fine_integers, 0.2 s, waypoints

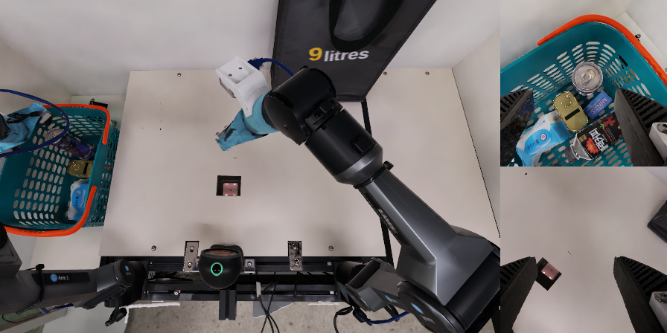R 325 -16 374, 35 30 -89, 63 -77 -1, 78. L 358 554 256, 32 43 -85, 80 -61 -1, 78. Camera 92 -33 827, 29 1 -96, 0 -100 -1
32519,-1639,37371,-27304,-9742,-6667,7797,35763,55366,25615,-25106,-12389,-7141,7787

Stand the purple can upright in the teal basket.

32533,-1639,37378,-27311,-9715,-6672,7806,36023,54916,26123,-25234,-12287,-7180,7844
